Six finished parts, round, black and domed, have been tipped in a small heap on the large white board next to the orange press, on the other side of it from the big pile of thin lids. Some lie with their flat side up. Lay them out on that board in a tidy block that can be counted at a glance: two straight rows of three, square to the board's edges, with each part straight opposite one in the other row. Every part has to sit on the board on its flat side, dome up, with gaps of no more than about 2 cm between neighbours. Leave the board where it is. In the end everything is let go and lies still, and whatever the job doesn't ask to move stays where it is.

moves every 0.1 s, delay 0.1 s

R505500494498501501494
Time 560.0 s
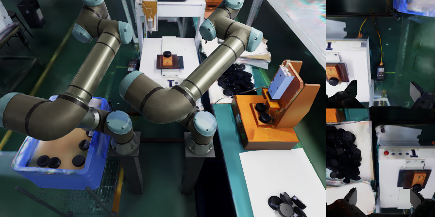C551 R563646480502587549400502502087 L428647481499588547400499500088

R510500489497502501494
R524499474492505503495
R533499463489507504500
R543499448486511505500
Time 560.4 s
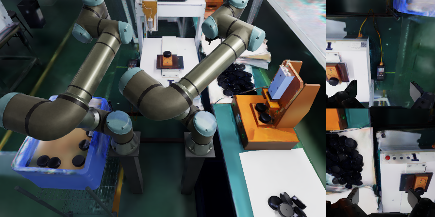C551 R568646474502590544400499506082 L428647481499588547400499500088

R546501443486512505500
R547501439487515505500
R545501438487516506500
R542502436488518505500
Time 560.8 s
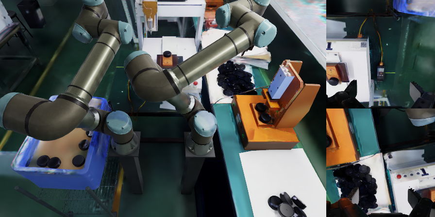C551 R585646453501596527403495523082 L428647481499588547400499500088

R541503435489519505500
R537504433490521504500
R535505432491521504500
R531506430492522503500
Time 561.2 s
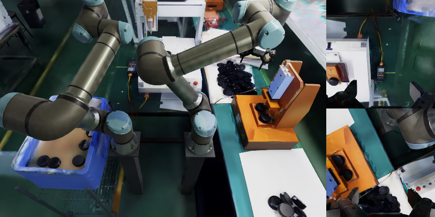C551 R599648430500599514412494547082 L428647481499588547400499500088

R529506429493523502500
R524508428494524502500
R522509427494524502500
R518511427496524502500
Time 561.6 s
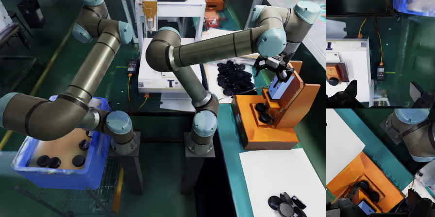C551 R609650404500600505429497571082 L428647481499588547400499500088

R516512426496525501500
R515516427498525500500
R517520428498525500500
R519525430500525500500
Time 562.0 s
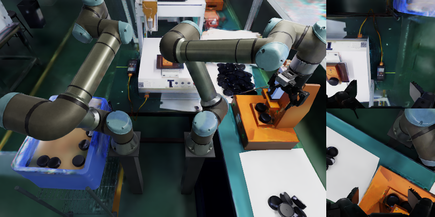C551 R616655377500600500455500589082 L428647481499588547400499500088

R520528431500525500500
R521532434500524500500
R522535436500524500500
R524539438500524501500
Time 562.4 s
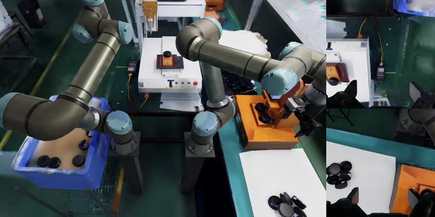C551 R622664355500600500481500598082 L428647481499588547400499500088

R524541439500524501500
R526544442500522500500
R526547443500521500500
R528550445501520500500
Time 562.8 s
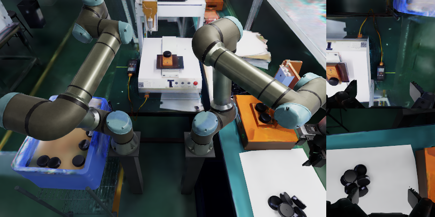C551 R632680330500600500513500599082 L428647481499588547400499500088

R528551446501520500500
R529553448500519500500
R530553448500517500500
R528551453500514500500
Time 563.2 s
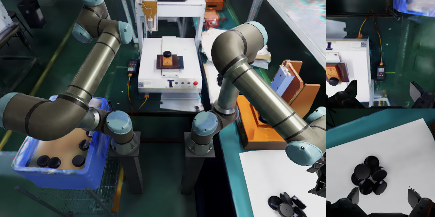C551 R643699311500600500537500593082 L428647481499588547400499500088

R525547456500512500500
R518534469500509500500
R513523478500506500500
R505509491
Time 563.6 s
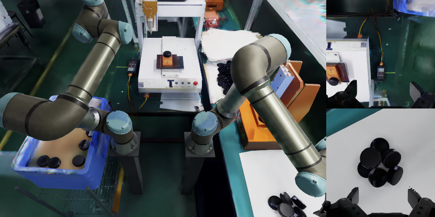C551 R651715297500600501549499587082 L428647481499588547400499500088

R503504496
hold
hold
R501502501501496500500
R501504502502492499500
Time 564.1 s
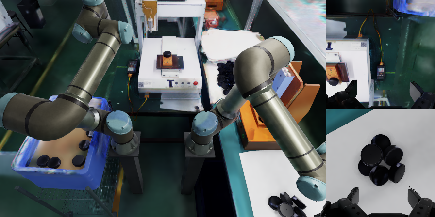C551 R652716296500600501550499586082 L428647481499588547400499500088

R502508506504479498500
R502511508506470496500
R502514510508457493500
R501515511509452491500
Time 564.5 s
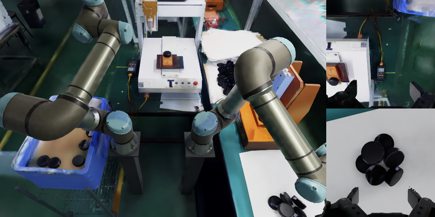C551 R653719298503600506525493597082 L428647481499588547400499500088

R502516511509448489500
R502516511508449488500
R502515510507455487500
R502513510505461487500
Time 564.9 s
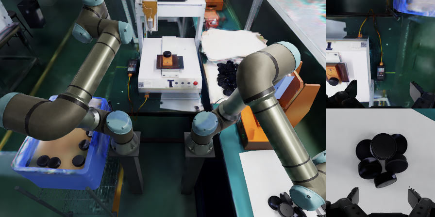C551 R653724302508598521461484591082 L428647481499588547400499500088

R502511508504474491500
R501509506502482494500
R500505503501493498500
R500502501500497499500
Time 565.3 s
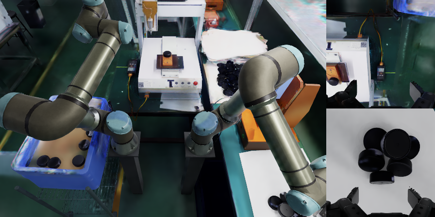C551 R654728304511595528433486573082 L428647481499588547400499500088

hold
hold
R500508502
R501515503
R503529507
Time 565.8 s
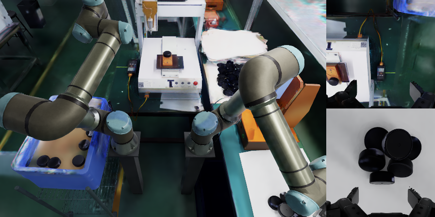C551 R654729305511595528432487572082 L428647481499588547400499500088

R504538510500502500500
R504540511
R503534510
R503522506
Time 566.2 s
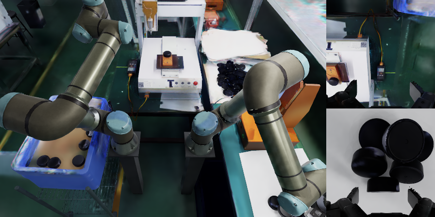C551 R655742308511595528433487573082 L428647481499588547400499500088

R502514505
R501506502500500500460
R500503502500500500460
R500501501500500500460
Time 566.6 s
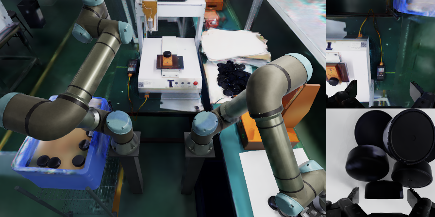C551 R656747309511595528433487573073 L428647481499588547400499500088

R500500501500500500460
R501500500500500500460
R500500500500500500460
R500495500500500500460
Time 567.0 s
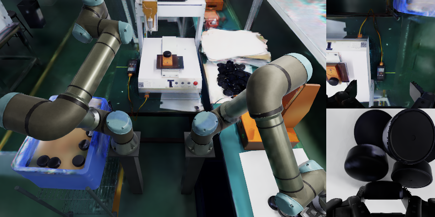C551 R656747309511595528433487573062 L428647481499588547400499500088

R500489500
R501480500495496501490
R502473499490492501490
R507475505480484503490
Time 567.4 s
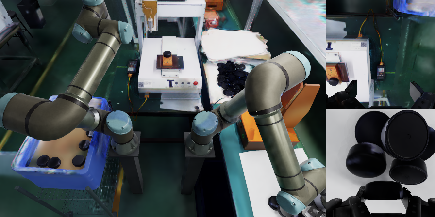C551 R656743310510596525432488572062 L428647481499588547400499500088

R511480510474478504490
R517491516468472508490
R519497517466470511490
R517509515469472514490
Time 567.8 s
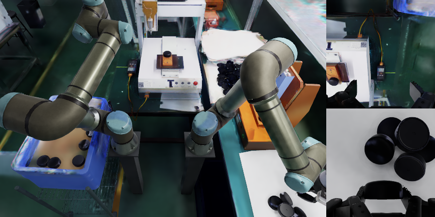C551 R660737313500600494414504551062 L428647481499588547400499500088

R513517513472476515490
R507519507482484511490
R504516505488489508490
R501508500496495503490
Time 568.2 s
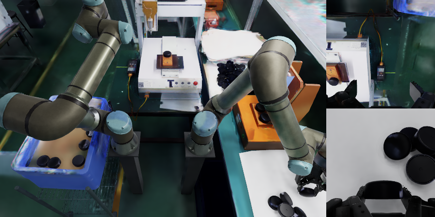C551 R665742318491592462403501525062 L428647481499588547400499500088

R501504500498498502490
hold
hold
hold
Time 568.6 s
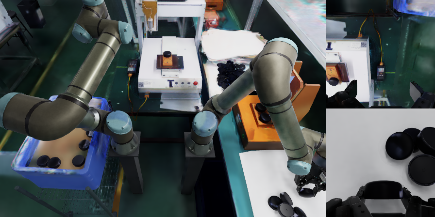C551 R665744318490591459402500522062 L428647481499588547400499500088

hold
R500504500
R500509501501500499490
R500510501
R499509501
R499505500501500501514
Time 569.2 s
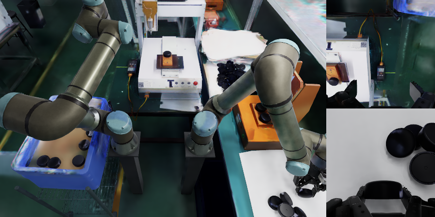C551 R665746318491591460403500522062 L428647481499588547400499500088

R499504500501500501514
R500501500501500500514
R500501500500500500507
hold
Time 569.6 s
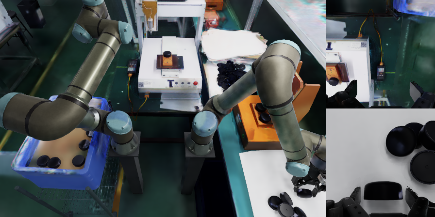C551 R665747318491591461403500522076 L428647481499588547400499500088

hold
hold
hold
hold
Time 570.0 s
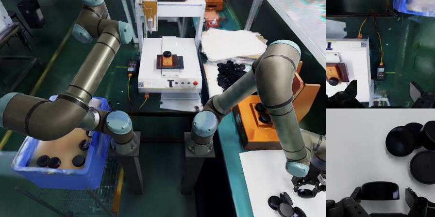C551 R665747318490591461403499522075 L428647481499588547400499500088

hold
R500500500504500499500
R501500500509500498500
R501498499521500495500
R501497499529500493500
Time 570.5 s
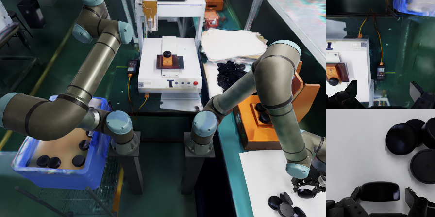C551 R665748318492594468403499522075 L428647481499588547400499500088

R501496499538500490500
R501497500542500490500
R502497499544500489500
R502499500544500490500
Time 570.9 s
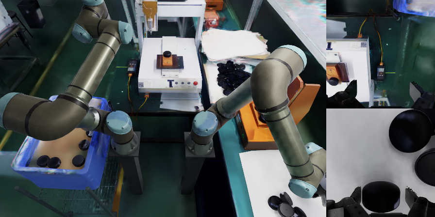C551 R665747318503599515402499522075 L428647481499588547400499500088

R501500500541500490500
R501500500538500491500
R500501500527500494500
R501500500517500496500
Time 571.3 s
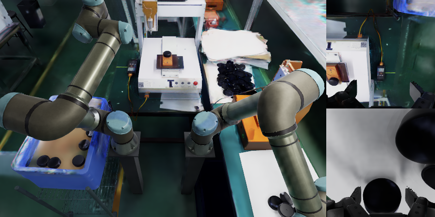C551 R666747318513578561402500522075 L428647481499588547400499500088

R500500500507500498460
R500500499503500499460
R500500500501500500460
R500500500500500500460
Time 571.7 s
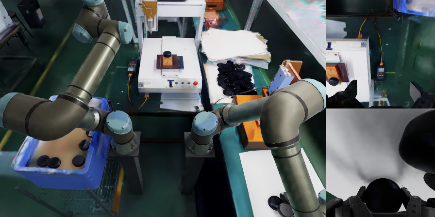C551 R666747318515571569402500522061 L428647481499588547400499500088

R500500500500500500460
R500500500500500500460
hold
R500495500500500501490
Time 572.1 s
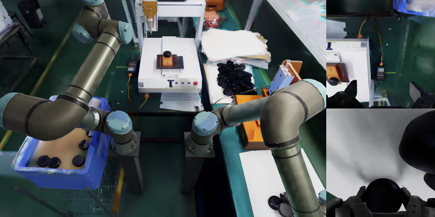C551 R666747318515571569402500522061 L428647481499588547400499500088

R500491500500501502490
R495485504499505510490
R491481509498509517490
R484484518496516529490
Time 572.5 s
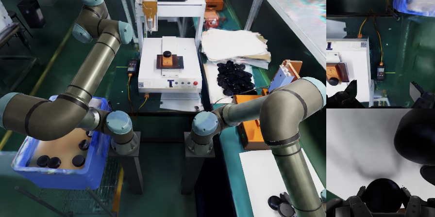C551 R665744319513572568403493525061 L428647481499588547400499500088

R480488523495520536490
R477494526491525544490
R477495525489527546490
R477497526485530547490
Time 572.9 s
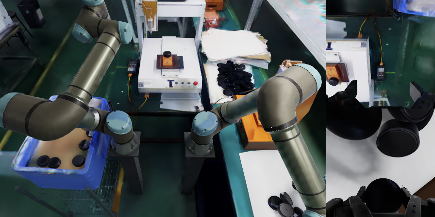C551 R658740327494579561426455550061 L428647481499588547400499500088

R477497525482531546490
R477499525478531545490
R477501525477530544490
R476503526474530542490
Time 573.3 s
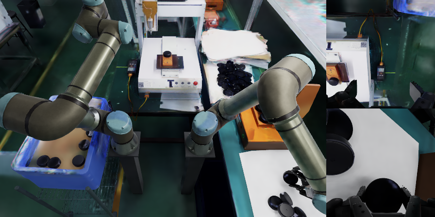C551 R650740336468581549483444581061 L428647481499588547400499500088

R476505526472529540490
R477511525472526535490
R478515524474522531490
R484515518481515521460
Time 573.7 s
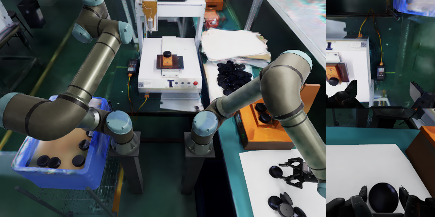C551 R641742345445575537535479592053 L428647481499588547400499500088

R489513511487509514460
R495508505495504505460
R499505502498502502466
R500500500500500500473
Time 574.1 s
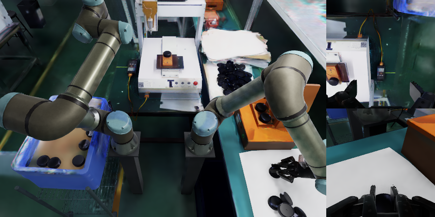C551 R637745349437570534546498589019 L428647481499588547400499500088

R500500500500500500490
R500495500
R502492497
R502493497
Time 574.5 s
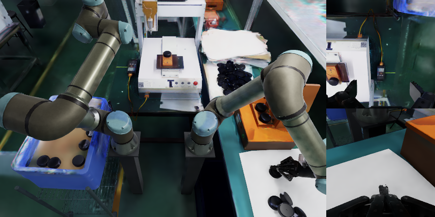C551 R637744349437570534546499589001 L428647481499588547400499500088

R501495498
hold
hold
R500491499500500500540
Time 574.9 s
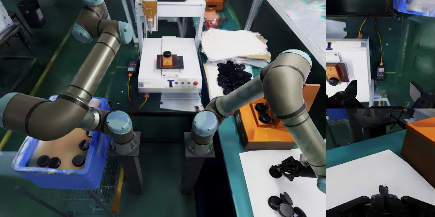C551 R637743348437570534546498589001 L428647481499588547400499500088

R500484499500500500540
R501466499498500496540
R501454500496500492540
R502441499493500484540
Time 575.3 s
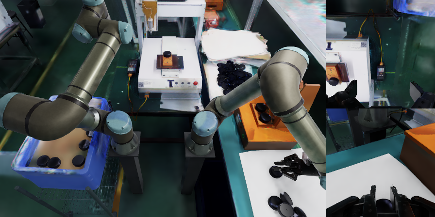C551 R638735348439572533546499589032 L428647481499588547400499500088

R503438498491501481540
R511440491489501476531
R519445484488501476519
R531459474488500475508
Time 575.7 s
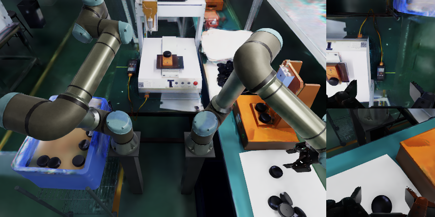C551 R640713346459588524546497589078 L428647481499588547400499500088

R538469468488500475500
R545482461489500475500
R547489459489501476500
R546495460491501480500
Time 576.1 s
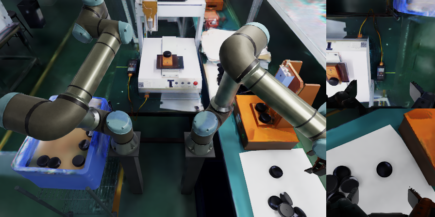C551 R654702334490599509545496589082 L428647481499588547400499500088

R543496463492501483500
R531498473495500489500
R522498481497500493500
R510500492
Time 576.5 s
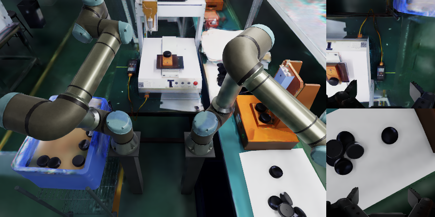C551 R668701322509600500545496589082 L428647481499588547400499500088

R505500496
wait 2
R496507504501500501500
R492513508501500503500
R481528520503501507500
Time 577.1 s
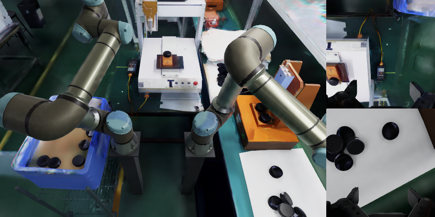C551 R669702321510599500545495589082 L428647481499588547400499500088

R474537527504502511500
R466548536506502515500
R464551537507502518500
R464551538507502517500
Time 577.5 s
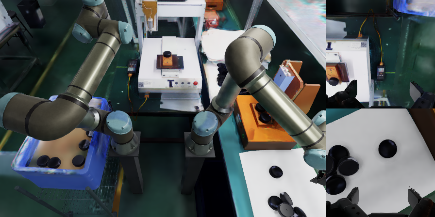C551 R660715331496600506547497588082 L428647481499588547400499500088

R466548535506502516500
R475535526504502510500
R483525517502501506500
R492511508
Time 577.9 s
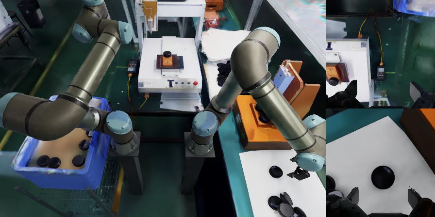C551 R649730342479597512549499587082 L428647481499588547400499500088

R497505504
hold
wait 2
R498508501
R497515502
